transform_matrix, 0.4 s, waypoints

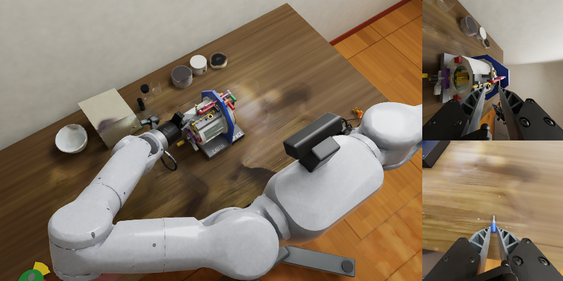R 162 -353 35, 57 4 -82, 11 -99 3, 9. L 402 69 241, 28 -84 -47, 2 -48 88, 23. Camera -34 286 1134, 35 -23 -91, -56 -83 0
right matrix: 0.817 0.107 0.566 0.162 0.104 -0.994 0.037 -0.353 0.567 0.029 -0.823 0.035; gripper: 0.009
left matrix: 0.960 0.018 0.281 0.402 0.254 -0.482 -0.839 0.069 0.120 0.876 -0.467 0.241; gripper: 0.023

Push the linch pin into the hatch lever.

right matrix: 0.512 0.589 0.626 0.217 0.610 -0.762 0.218 -0.317 0.605 0.270 -0.749 0.080; gripper: 0.000
left matrix: 0.960 0.018 0.281 0.402 0.254 -0.481 -0.839 0.069 0.120 0.876 -0.466 0.241
